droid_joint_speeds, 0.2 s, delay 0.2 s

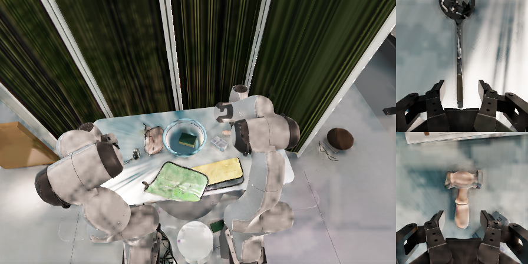R joints -1 24 0 -120 0 144 45, 580 -256 88, -1 0 -100, -100 1 1, 54. L joints 7 0 19 -153 0 152 40, 374 435 109, -1 0 -100, -85 -52 1, 50. Camera -186 -17 1254, 53 -2 -85, -5 -100 0

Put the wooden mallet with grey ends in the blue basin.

[0.00, 0.20, 0.00, 0.04, 0.00, 0.17, -0.01, 0.36, 0.00, 0.00, 0.00, 0.00, 0.00, 0.00, 0.00, 0.41]
